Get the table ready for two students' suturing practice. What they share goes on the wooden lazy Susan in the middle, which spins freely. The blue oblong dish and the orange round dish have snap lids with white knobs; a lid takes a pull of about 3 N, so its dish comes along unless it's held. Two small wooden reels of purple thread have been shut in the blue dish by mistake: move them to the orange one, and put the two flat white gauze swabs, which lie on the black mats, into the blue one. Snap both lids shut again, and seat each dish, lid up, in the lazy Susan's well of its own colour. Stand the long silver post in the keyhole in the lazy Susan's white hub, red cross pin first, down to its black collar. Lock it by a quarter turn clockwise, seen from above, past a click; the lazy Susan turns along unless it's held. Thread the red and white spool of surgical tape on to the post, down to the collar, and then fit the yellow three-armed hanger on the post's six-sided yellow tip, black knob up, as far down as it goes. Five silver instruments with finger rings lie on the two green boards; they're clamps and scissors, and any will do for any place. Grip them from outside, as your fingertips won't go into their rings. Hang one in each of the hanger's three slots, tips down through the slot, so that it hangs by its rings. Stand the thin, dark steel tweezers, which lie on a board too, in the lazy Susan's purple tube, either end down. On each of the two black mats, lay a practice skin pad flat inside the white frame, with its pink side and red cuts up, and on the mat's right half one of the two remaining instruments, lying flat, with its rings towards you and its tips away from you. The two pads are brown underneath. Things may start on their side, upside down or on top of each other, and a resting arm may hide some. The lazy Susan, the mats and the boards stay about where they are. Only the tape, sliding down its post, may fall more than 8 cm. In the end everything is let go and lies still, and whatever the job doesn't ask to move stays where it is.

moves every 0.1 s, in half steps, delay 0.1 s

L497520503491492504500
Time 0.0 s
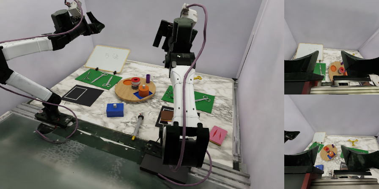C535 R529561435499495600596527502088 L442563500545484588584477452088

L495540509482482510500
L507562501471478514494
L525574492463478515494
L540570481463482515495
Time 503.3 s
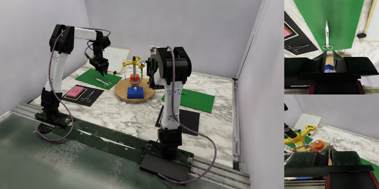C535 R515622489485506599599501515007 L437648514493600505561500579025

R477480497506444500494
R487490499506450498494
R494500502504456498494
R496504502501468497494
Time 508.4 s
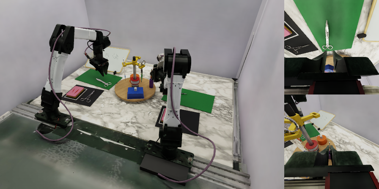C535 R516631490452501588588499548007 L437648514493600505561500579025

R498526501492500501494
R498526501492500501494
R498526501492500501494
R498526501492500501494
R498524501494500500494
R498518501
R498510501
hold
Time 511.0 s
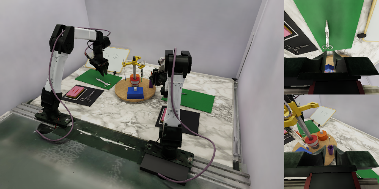C535 R518636486452505588588502548030 L437648514493600505561500579025

R515506427496526476500
R487524423490522472470
R467534427486518471470
R455538428484514472481
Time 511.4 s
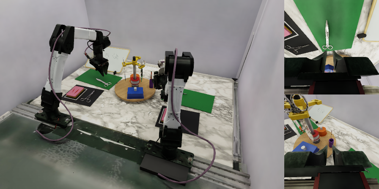C535 R519636475460510591591495541010 L437648514493600505561500579025

R470532443486514476500
R469522446486512478500
R466510449489512479500
R451504440491508478500
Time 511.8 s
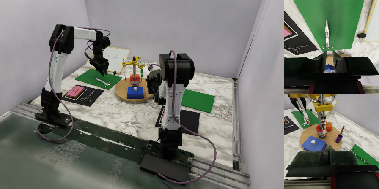C535 R510638467462518591591488540000 L437648514493600505561500579025

R462506446492506482500
R470496458492510486500
R474486468492512490500
R464470470494512492500
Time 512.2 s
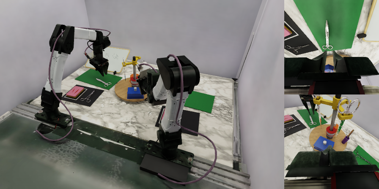C535 R500635461462520590589483541000 L437648514493600505561500579025

R465464478498510494500
R469452487498514501500
R470450491495518509500
R460442486495520513500
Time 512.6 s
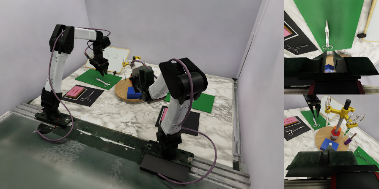C535 R492629457463521591589481541000 L437648514493600505561500579025

R468446490495518513500
R465450495491522515500
R465456499488526518500
R454454500486528519500
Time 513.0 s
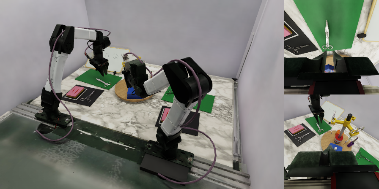C535 R483619456466519592592488537000 L437648514493600505561500579025

R451470507483534522500
R460496519479542522500
R475536528475552517500
R488562533474556515500
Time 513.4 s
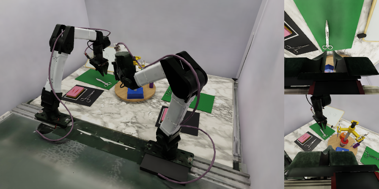C535 R471612458473520594596500527000 L437648514493600505561500579025

R502582532478558509500
R512590530483556507500
R518574523488550503500
R520572518492544501500 L504500498501508497500
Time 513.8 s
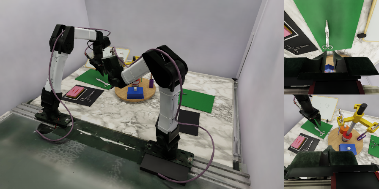C535 R468625464494531595600506505000 L437648514493600505561500579025

R520568516496540500500 L505502496501516497500
R520574516497536497500 L508502494503524497500
R518556508498528494500 L509502496503520497500
R515554511500524496500 L510502494502528495535
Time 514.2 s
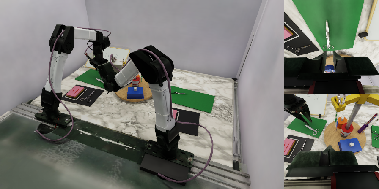C535 R468638467509536593599505489000 L437648513493600505564500576025

R512550514504524498500 L512502488502538495535
R509540516504520500500 L512502488502536495525
R515550505503516497500 L513504484501544497500
R521546498503514497500 L512506482501552497500
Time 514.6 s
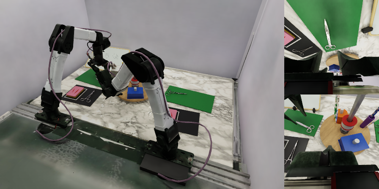C535 R469649469516538591598502482000 L437649511495600505574500568060

R521538498505512496500 L509508479501560497500
R523544493502510495500 L504508479501564497500
R526542489501510493500 L502504484501566497500
R527540487500510494500 L502502488501566497500
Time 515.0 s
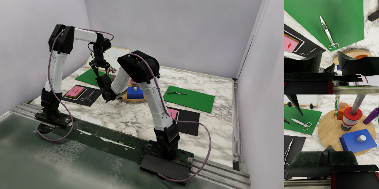C535 R468654469517537591598503481000 L437650508496600504588502548060

R530544483496508491500 L501500491501568497500
R532548478492508486500 L496500491501568497500
R534542477489506485500 L495500493501568497500
R533540475489504483500 L494498496503568497500
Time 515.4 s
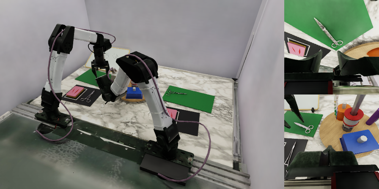C535 R467654471517533593597508479000 L435650506497600504598502520060

R533540475488504481500 L496496500504568498500
R533540475488504481500 L494494500502568499500
R529532477489498485500 L493490503502568499500
R526524478493492488500 L493488503502568499500
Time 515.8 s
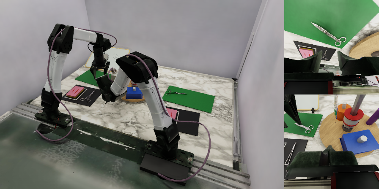C535 R467654471517533593597508479000 L433650506497600504600503491060

R530520472495482489500 L493486509501568497500
R533516465495474489500 L494482511501568497500
R544514456495460487500 L494482511501568497500
R552512452494452485500 L495480515503568497500
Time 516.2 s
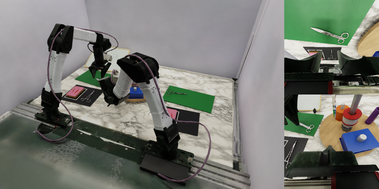C535 R469654469511531595598510486000 L431650506498600504593504463060

R569514452495448483500 L499478518503566497500
R581516455495448478500 L502476521505564496500
R568518465495458478500 L506478519504550494500
R569524469493454479500 L510478520504550494500
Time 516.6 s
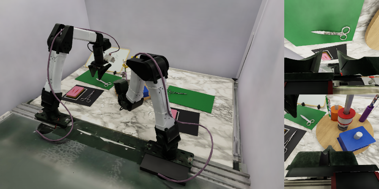C535 R479654463491530595600507507000 L429649506497600503579504438060

R569530467491448478500 L510478520504552494500
R558532467490456480500 L512478519504544494500
R564540467487452479500 L514478518504548494500
R554548464483444481500 L514478518504554494500
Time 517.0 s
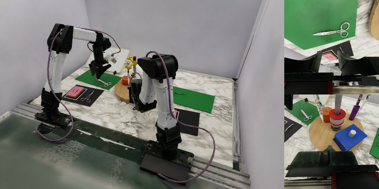C535 R491654463478530593597503523000 L429648507498600503564503424060

R558560467479434485500 L517476519503560492500
R564572467472432486500 L518476518503564492500
R556572474470428491500 L521476519503566492500
R543572478468424496500 L524476520503568492500
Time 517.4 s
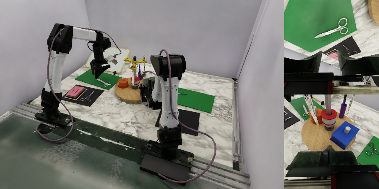C535 R503654466460530586590498543000 L428647508499600502544503410060

R533568486467432499500 L527478517503564492500
R529566492468442500500 L528480516502560490500
R516564482467456503500 L527482513501552491500
R516560491469466504500 L529482512501550491500
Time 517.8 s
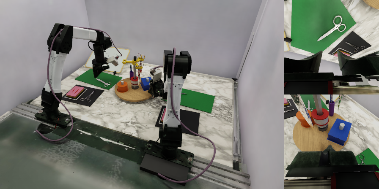C535 R513654475440532573576495565000 L429646509500600501518501402060

R520556500471472503500 L531482511501552491500
R519554499473480503500 L530484509502546490500
R521550504475486502500 L533486506501550491500
R519548505477490503500 L535488505501554491500
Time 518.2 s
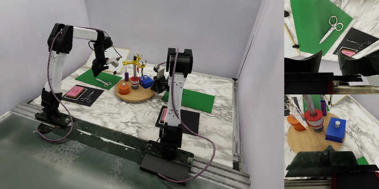C535 R516654483431532565567495574000 L431646509501600500498500400060

R519546503479494502500 L537492500499560492500
R518544501481498501500 L540494496496564491500
R513542484480500500500 L540496492496566491500
R508542477480502500500 L541498489495566489500
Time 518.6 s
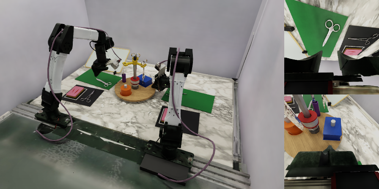C535 R518654488428531562564495577000 L433646509502600499473500404060

R508542473480502500500 L545500488497562488500
R508542473480504500500 L547504487497558488500
R508542473480504500500 L546516490498550490500
R508542473480504500500 L545526494500542489500
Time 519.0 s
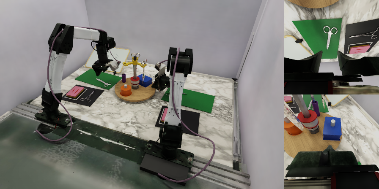C535 R518654488428531562564495577000 L438645508504600498448500415060

R508542473480504500500 L534536494498528490500
R508540473480504500500 L527540493497520493500
R506538474481504501500 L521538493495512493500
R507538475481504501500 L518536492496510495500
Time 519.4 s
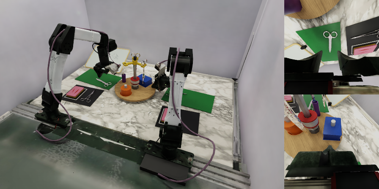C535 R518654488427531561563494578000 L440648507505600497438501422060

R507538475481504501500 L518532492496508495500
R506538478481504501500 L515534489494506496500
R506538478480506500500 L514532488492506497500
R506538478480506500500 L511524491493504499500
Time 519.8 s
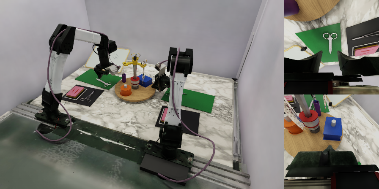C535 R518654488427531561562495578000 L440650507506600497437501423060

R506538478480506500500 L508518494495502498500
R506538478480506500500 L508516494495502498500
R506538478480506500500 L510516494495502498500
R506538478480506500500 L510516494495502498500
R506538478481506501500 L510516494495502498500
R506538478481506501500 L510516494495502498500
R506538478479506502500 L510518494495502498500
R506538478479506502500 L508516494495502498500
R506538478479506502500 L508516494
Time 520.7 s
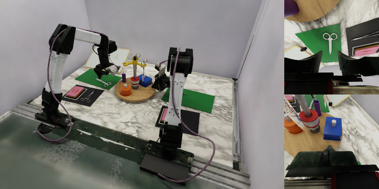C535 R518654488427531561562494578000 L441650507506600497436501423060

R507538480480506500500 L507516495
R507538480480506500500 L503514497
R507538480480506500500 L502508499
R507538480479506502500
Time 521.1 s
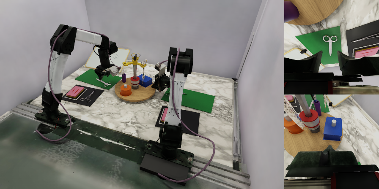C535 R518654487427531560562494578000 L442652506507600495436501423060

R507538480479506502500
R500500500500500500500 L500500500
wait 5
L504508505501500497471
R500504500 L508518510503500497471
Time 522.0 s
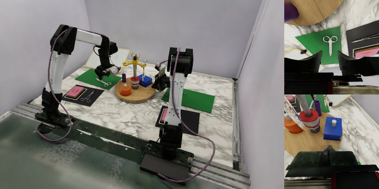C535 R518654487427531560562494578000 L442652506507600495436500423056

R500510500 L508530510504500494479
R500518500 L505540507
R499524498 L502544499500500496500
R500526496 L503542501499500498500
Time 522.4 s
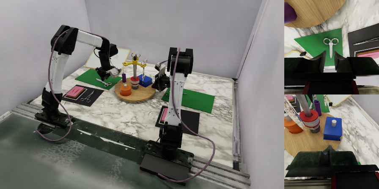C535 R518654488426531560562494578000 L442656506508600495436501423031

R500528494 L503534501
R499530492494500500500 L502528499
R500532489492502501500 L501522497499500498500
R499532487492502501500 L501518497
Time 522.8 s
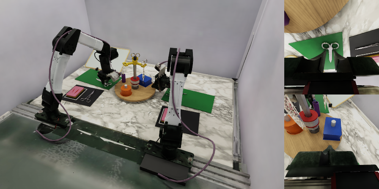C535 R518654488426529561561491579000 L442662506507600494436501423031

R500528489490502502500 L503516497
R501524491490502502500 L502518495497500499500
R501524491490502502500 L500514496498500501500
R500524489490502502500 L498508496
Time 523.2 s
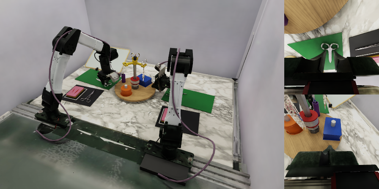C535 R518654489426529561561490579000 L442662506507600494436500423031

R500524489490502502500 L499508498
R501524491490502502500 L500508500
R501524491490502502500 L500508500
R501524491490502502500 L500508500
R501522491490502502500 L500508500
R501522491490502502500 L500508500
R501522491490502502500 L500508500
R500524489490502502500 L502508499
R500522489490502502500 L500508500
R501522491490502502500 L500508500
R501522491490502502500 L499508498
R500524489490502502500 L499508498
R501522491490502502500 L499508498
R501524491490502502500 L498508496500500500469
R501522491490502502500 L498508496500500500469
R501522491490502502500 L503508501502500499480
R501522491490502502500 L505502502502500499488
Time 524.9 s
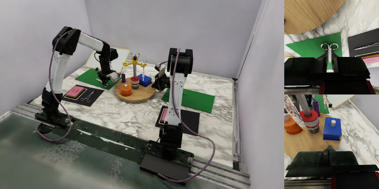C535 R518654489426529561561490579000 L441662505506600493436499423013

R500524489490502502500 L503502503502500499487
R501524491490502502500 L503502503502500499487
R501522491490502502500 L503502503
R501522491490502502500 L503502503
R501522491490502502500 L503502501
R500524489490502502500 L503502503
R500524489490502502500 L503502503
R501522491490502502500 L503502503
R501524491490502502500 L503502501
R501522491490502502500 L503502503
R500522489490502502500 L503502503
R501522491490502502500 L503502503
R501522491490502502500 L503502503
R501524491490502502500 L503502503
R501522491490502502500 L503502503
R501522491490502502500 L500490500501500497490
R500524489490502502500 L497480499498498496490
R501522491490502502500 L496466484496496491490
R501524491490502502500 L493454473493492483490
R501522491490502502500 L488430451495484472490
R501522491490502502500 L483406427495478461490
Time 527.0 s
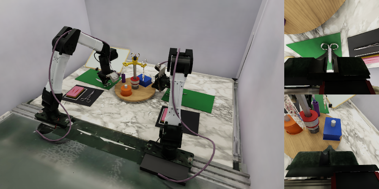C535 R518654489426529561561490579000 L441662504508599493436500423013

R501522491490502502500 L480382415495470452490
R501522491490502502500 L483364423499466446490
R501522491490502502500 L494362433500462444490
R501522491490502502500 L500370433497462445490
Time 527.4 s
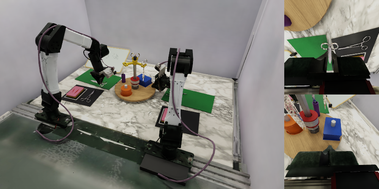C535 R518654489426529561561490579000 L438650491527596490445507417013

R501522491490502502500 L509380438495462446490
R501522491490502502500 L512384441492462445490
R501522491490502502500 L515386448492460445490
R501524491490502502500 L519384453493460442490
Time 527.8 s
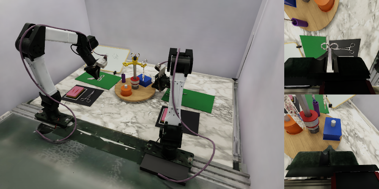C535 R518654489426529561561490579000 L438635482550586495461517409013

R501522491490502502500 L525382461495460441490
R501522491490502502500 L530382468497460441490
R501522491490502502500 L538378476499462440490
R501522491490502502500 L544376480500464437490
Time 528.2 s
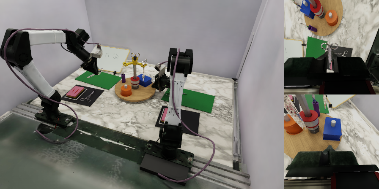C535 R518654489426529561561490579000 L441622476569572504482522404013

R500524489490502502500 L546374485501464439490
R501522491490502502500 L546374492502464438490
R501524491490502502500 L549374497502464438490
R501522491490502502500 L546376502504462438490
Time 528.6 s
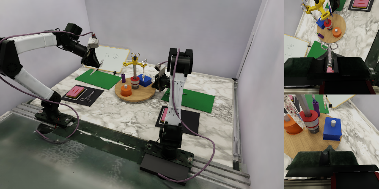C535 R518654489426529561561490579000 L446609474583554517504523403013

R500524489490502502500 L547374509504460438490
R501522491490502502500 L545370514506458437490
R500522489490502502500 L550366520507458434490
R501524491490502502500 L550366527506456432490
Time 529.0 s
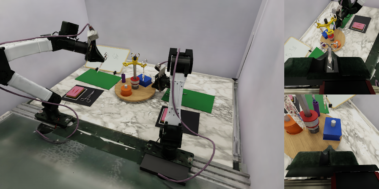C535 R518654489426529561561490579000 L453598472590535527522518404013

R500522489490502502500 L559362532508458430490
R501522491490502502500 L562356535507458428490
R501522491490502502500 L577352539506462426490
R501522491490502502500 L585350543506464426490
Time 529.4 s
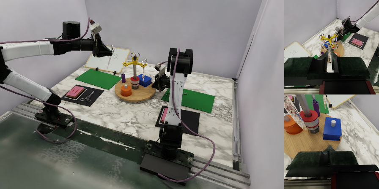C535 R518654489426529561561490579000 L465588473592514538536510407013

R501522491490502502500 L555368538507470439490
R501522491490502502500 L538380538508474447490
R501524491490502502500 L524378536512478450490
R501522491490502502500 L516378528514482455490
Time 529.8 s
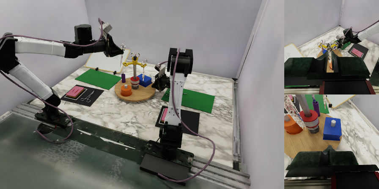C535 R518654489426529561561490579000 L477588477589505545545502411013

R501524491490502502500 L508406518511488465490
R501522491490502502500 L495418513511488469490
R501522491490502502500 L489420511511490469490
R501522491490502502500 L489432509508490473490
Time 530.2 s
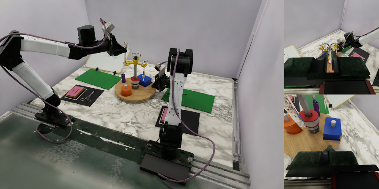C535 R518654489426529561561490579000 L481587479588501548548500412013

R501522491490502502500 L490444506507492475490
R501522491490502502500 L490450506508492477490
R501522491490502502500 L489454505507492480490
R501522491490502502500 L489452505507492480490
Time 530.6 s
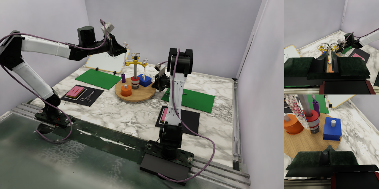C535 R518654489426529561561490579000 L481588480588500548548500412013

R501522491490502502500 L489448505507492480490
R501522491490502502500 L487450505507492480490
R501522491490502502500 L487444505507492480490
R501522491490502502500 L485440506508492482490
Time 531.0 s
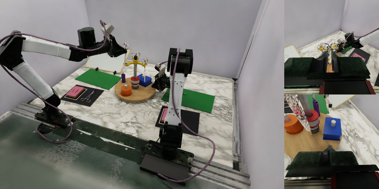C535 R518654489426529561561490579000 L481589480588499548548500412013

R501522491490502502500 L487436505508492482490
R501522491490502502500 L487436505508492482490
R501522491490502502500 L487436505508492482490
R501522491490502502500 L487436505508492482490
R501522491490502502500 L487436505508492482490
R501522491490502502500 L487438505508494482490
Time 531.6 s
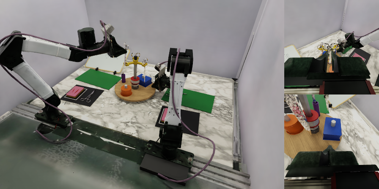C535 R518654489426529561561490579000 L480589480587499549549500413013

R501522491490502502500 L488440503508496482490
R501522491490502502500 L492446501506498484490
R501522491490502502500 L496460502506498489490
R501522491490502502500 L499474503503500492490
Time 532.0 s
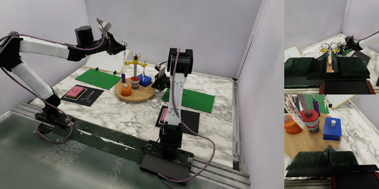C535 R518654489426529561561490579000 L479584480586493551551499414013

R501522491490502502500 L502486504
R501522491490502502500
R501522491490502502500 L501510502
R501522491490502502500 L500514500
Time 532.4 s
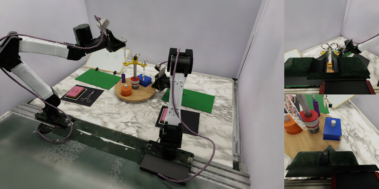C535 R518654489426529561561490579000 L479580480585488551551498414013

R501522491490502502500 L500514500
R501522491490502502500 L502514499
R501522491490502502500 L502514499
R501522491490502502500 L502514499
R501522491490502502500 L502514499
R501522491490502502500 L502512499
R501522491490502502500 L502508499501500502490
R501522491490502502500 L501502502503498497490
R501522491490502502500 L501504502505498496490
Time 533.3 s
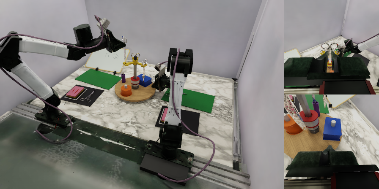C535 R518654489426529561561490579000 L479580480586489550551498414013

R501522491490502502500 L500506504506496493490
R501522491490502502500 L500516506505496496490
R501522491490502502500 L500530504
R501522491490502502500 L500534504
